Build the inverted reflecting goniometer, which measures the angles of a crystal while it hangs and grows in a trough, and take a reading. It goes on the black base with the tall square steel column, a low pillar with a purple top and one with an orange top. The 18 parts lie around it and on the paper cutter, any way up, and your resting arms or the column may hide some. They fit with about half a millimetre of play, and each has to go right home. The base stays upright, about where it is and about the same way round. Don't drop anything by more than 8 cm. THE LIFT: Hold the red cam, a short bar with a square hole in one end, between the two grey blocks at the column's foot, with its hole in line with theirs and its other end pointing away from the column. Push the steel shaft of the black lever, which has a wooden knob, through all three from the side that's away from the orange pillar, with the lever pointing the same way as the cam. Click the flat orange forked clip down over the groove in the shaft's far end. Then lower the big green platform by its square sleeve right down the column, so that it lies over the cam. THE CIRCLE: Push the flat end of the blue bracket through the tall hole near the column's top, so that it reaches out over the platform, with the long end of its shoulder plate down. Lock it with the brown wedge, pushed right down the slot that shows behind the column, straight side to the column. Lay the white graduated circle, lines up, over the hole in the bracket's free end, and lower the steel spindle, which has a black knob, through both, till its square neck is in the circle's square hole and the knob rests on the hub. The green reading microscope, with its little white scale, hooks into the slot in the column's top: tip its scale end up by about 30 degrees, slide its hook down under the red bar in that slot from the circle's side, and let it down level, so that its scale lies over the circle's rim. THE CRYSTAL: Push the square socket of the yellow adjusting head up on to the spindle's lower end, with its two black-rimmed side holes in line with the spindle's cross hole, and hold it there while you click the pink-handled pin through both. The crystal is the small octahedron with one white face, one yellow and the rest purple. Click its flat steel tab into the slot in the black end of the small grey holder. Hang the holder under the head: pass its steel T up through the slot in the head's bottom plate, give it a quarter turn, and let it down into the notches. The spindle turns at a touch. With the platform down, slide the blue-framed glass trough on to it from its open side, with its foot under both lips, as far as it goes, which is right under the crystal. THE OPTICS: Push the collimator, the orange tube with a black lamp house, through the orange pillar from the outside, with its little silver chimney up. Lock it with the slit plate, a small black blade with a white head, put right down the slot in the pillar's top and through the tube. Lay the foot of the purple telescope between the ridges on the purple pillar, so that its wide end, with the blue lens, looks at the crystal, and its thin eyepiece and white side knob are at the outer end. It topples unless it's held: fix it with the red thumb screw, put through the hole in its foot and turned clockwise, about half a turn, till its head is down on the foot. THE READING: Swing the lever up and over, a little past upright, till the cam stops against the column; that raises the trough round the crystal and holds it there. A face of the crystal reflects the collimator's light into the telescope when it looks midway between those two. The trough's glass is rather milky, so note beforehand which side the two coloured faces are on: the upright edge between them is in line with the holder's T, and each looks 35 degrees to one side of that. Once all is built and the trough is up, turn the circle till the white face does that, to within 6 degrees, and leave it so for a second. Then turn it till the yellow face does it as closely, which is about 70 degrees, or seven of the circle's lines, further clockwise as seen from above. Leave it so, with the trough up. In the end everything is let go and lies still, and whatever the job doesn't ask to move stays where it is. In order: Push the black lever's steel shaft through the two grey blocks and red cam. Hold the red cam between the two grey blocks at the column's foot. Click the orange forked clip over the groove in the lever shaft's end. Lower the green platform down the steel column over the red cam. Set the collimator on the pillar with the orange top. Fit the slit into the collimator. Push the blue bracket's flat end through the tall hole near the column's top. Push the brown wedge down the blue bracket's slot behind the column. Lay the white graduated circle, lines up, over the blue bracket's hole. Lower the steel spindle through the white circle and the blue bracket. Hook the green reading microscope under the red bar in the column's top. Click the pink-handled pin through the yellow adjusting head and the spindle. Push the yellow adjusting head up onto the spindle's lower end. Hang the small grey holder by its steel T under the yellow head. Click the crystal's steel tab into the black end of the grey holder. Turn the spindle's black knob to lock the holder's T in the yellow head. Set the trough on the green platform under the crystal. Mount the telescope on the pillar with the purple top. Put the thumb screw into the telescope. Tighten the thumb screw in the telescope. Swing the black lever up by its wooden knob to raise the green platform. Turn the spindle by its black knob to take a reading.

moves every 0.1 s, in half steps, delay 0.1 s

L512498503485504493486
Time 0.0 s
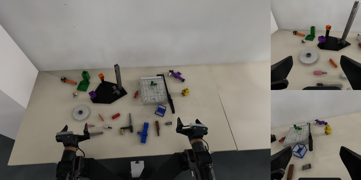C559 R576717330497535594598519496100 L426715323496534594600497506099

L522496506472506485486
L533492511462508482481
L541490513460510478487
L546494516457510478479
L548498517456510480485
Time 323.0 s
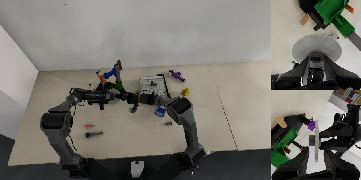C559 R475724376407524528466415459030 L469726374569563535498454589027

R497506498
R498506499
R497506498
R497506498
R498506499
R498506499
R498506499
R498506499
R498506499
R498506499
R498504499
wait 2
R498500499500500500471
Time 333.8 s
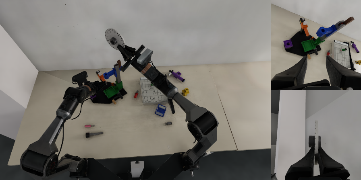C559 R486628382425456550554505584006 L455687368520573565590460517038

R500474496493494512496 L505486508505500499500
R499478497494496510495 L505486508505500499500
R499482497496498507496 L505486508505502499500
R498488499 L505486508505502499500
R498490499 L505486508505502499500
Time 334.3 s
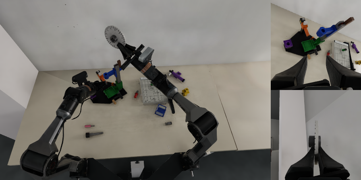C559 R486625381427453550550512586006 L455687368520573565590460518038

R498490499 L505486508505500499500
R498492499 L505486508505500499500
R498492499 L505486508505500499500
R498492499 L505486508505502499500
R498492499 L505488508505502499500
R498492499 L505486508505502499500
R499494502 L505486508505502499500
R499496502 L505486508505502499500
L505486508505500499500
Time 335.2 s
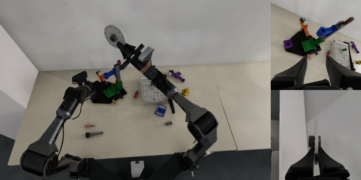C559 R486623381427453549550512586006 L455687368520573565590460518038

L505486508505500499500
R501482494491492511495 L505486508505500499500
R505462489484486523495 L505486508505502499500
R509446482479480531495 L505486508505502499500
R511440478476476535496 L505486508505502499500
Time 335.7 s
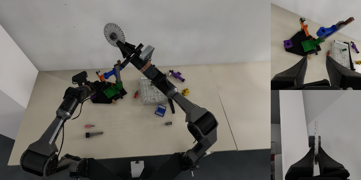C559 R486619379429449549544523587006 L455687368520573565590460518038

R514440478476474535496 L505486508505502499500
R512442479475474534495 L505486508505502499500
R512444479475474534495 L505486508505500499500
R512446479476472535495 L505486508505500499500
R515448479478472533495 L505486508505500499500
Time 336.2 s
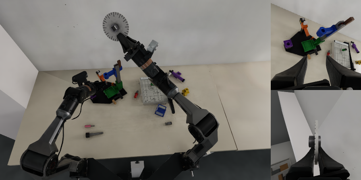C559 R488606374435440546519546587006 L455687368520573565590460518038

R516450477478470533495 L505486508505502499500
R516450477479470531495 L505486508505502499500
R516450477479470531495 L505486508505502499500
R516450477479470531495 L505486508505500499500
R519452476480468532495 L505486508505500499500
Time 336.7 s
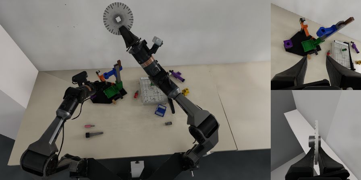C559 R491594369441431543488560579006 L455687368520573565590460518038

R519454476481468531496 L505486508505500499500
R519456476481468531495 L505486508505502499500
R518458478482466529495 L505486508505502499500
R517462480481466528495 L505486508505502499500
R493498500477468519495 L505486508505502499500
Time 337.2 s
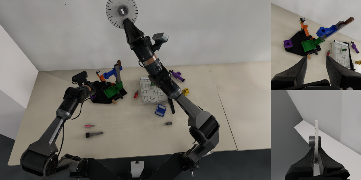C559 R494585364448425540460563566006 L455687368520573565590460518038

R469530521472470511495 L505486508505502499500
R454560537475480499496 L505486508505500499500
R441580551477490488496 L505486508505500499500
R436596559478496482495 L505486508505500499500
R447580549484498483495 L505486508505502499500
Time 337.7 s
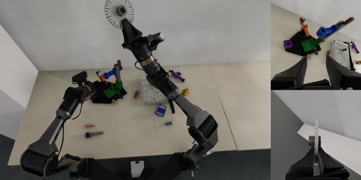C559 R491588365447426542446568550006 L455687368520573565590460518038

R450582544486500484495 L505486508505502499500
R450584544487500483496 L505486508505502499500
R446592547486500480495 L505486508505502499500
R456578539489500484495 L505486508505502499500
R457584537490500482495 L505486508505500499500
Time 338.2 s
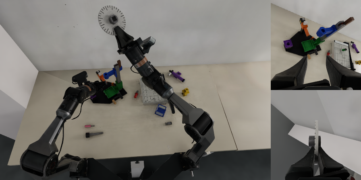C559 R484600372441435548451576542006 L455687368520573565590460518038

R454590537488500481495 L505486508505500499500
R450598540487500478496 L505486508505500499500
R459580533490500482495 L505488508505502499500
R460586532490500482495 L505486508505502499500
R460592532490500482495 L505486508505502499500
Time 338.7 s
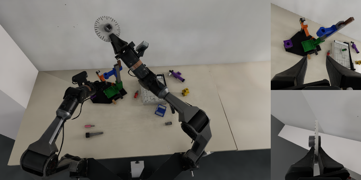C559 R478613378436444552457583536006 L455687368520573565590460518038

R456602534489500479495 L505486508505502499500
R463582527492500483495 L505486508505500499500
R465586523492498483496 L505486508505500499500
R465590523490498482495 L505486508505500499500
R462602524489498479495 L505486508505502499500
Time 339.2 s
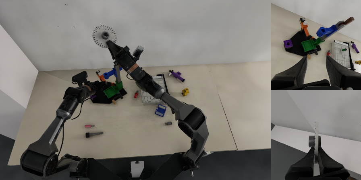C559 R472627382431454556464589529006 L455687368520573565590460518038

R469584521492498483496 L505486508505502499500
R469590521490498482495 L505486508505502499500
R470594519490498482495 L505486508505502499500
R469606521488498481495 L505486508505502499500
R473590517492500483495 L505486508505500499500
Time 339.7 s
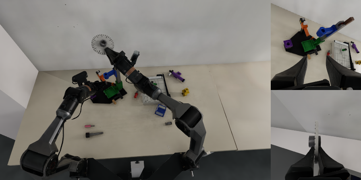C559 R468642386427464558471593522006 L455687368520573565590460517038

R475592515490498482495 L505486508505500499500
R476594513490498482495 L505486508505500499500
R475606515489498479495 L505488508505502499500
R478590513492498483495 L505486508505502499500
R479594511490498482495 L505486508505502499500
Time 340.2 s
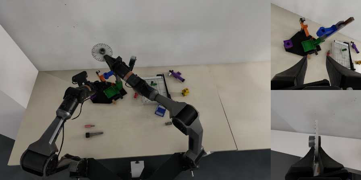C559 R465656388424475560479597514006 L455687368520573565590460518038

R482598510490498482495 L505486508505500499500
R480608509488498481495 L505486508505500499500
R484586507492498483495 L505486508505500499500
R486590503492496483495 L505486508505502499500
R487588502492496483495 L505486508505502499500
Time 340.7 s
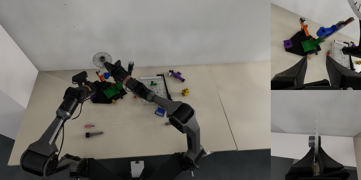C559 R463670390422485561487599507006 L455687368520573565590460518038

R489590503490496485496 L505486508505502499500
R491584504490498485495 L505486508507502500500
R495574504492498486495 L505486508505502499500
R499564506494498487495 L505486508505502499500
R500556507496498488495 L505486508505502499500
